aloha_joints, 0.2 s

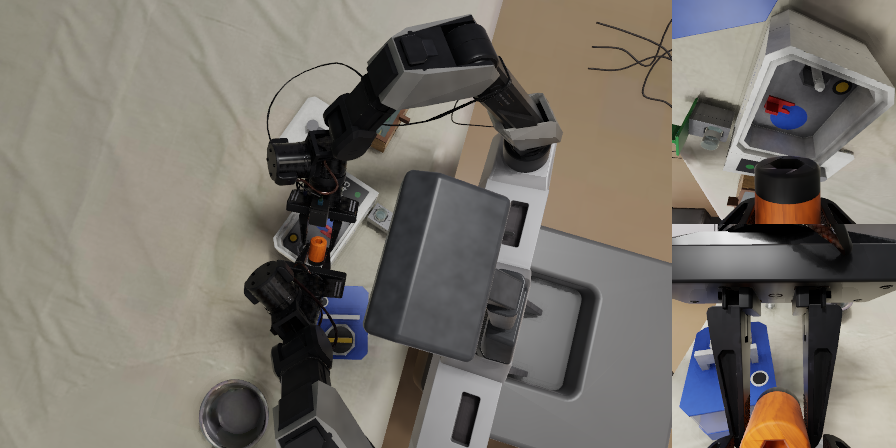R joints 32 108 -68 14 31 -60, 301 -41 192, -7 70 -71, 100 10 0, 43. L joints -43 112 -66 -3 -17 -138, 298 -21 183, 7 -70 -71, 100 9 1, 30. Camera 235 71 1062, 5 -17 -98, -96 -28 0
[-0.745, 1.946, -1.147, -0.049, -0.304, -2.417, 0.31, 0.553, 1.887, -1.191, 0.239, 0.535, -1.053, 0.45]

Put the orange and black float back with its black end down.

[-0.745, 1.946, -1.147, -0.049, -0.304, -2.417, 0.17, 0.553, 1.876, -1.185, 0.231, 0.533, -1.049, 0.43]
